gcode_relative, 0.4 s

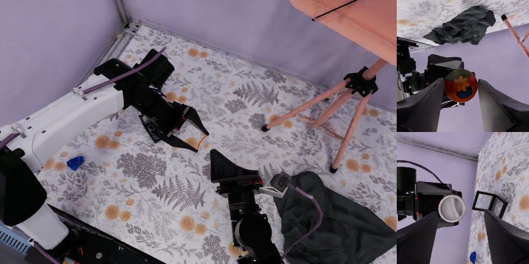R 334 24 182, 88 47 -1, 13 -26 -96, 60. L 352 93 180, 2 -68 -73, 96 -19 20, 42. Camera 152 1 760, 35 16 -92, 41 -91 0

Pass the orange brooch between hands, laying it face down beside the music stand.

T1 G91 G1 X-0.1 Y-0.6 Z-0.5 A-0.3 B0.1 C0.0 S59.7
T2 G91 G1 X0.6 Y0.4 Z-0.5 A0.3 B0.0 C0.0 S31.7
